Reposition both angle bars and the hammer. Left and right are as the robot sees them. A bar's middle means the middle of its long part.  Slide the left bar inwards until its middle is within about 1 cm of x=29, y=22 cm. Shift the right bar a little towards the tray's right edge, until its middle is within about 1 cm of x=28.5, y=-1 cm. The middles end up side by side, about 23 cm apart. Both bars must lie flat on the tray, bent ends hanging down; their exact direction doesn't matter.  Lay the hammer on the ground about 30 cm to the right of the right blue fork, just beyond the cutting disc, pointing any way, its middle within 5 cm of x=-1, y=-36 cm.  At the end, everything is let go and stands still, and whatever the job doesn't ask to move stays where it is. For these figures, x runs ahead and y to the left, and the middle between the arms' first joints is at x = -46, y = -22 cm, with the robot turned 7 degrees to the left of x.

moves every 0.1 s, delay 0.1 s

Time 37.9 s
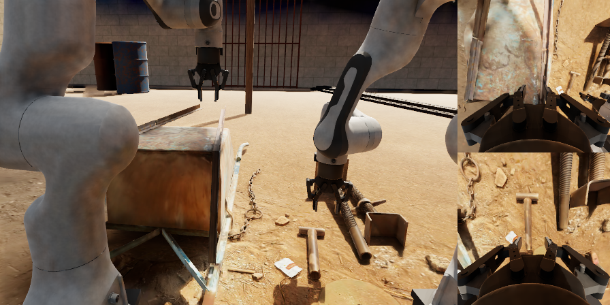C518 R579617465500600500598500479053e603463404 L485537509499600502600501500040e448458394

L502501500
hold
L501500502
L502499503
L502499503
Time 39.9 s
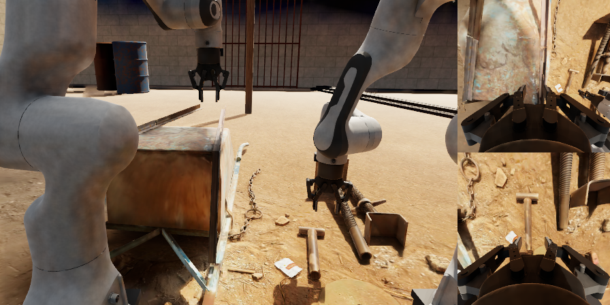C518 R579617465500600500598500479053e603463404 L486537508501600500600499498040e448458395

done
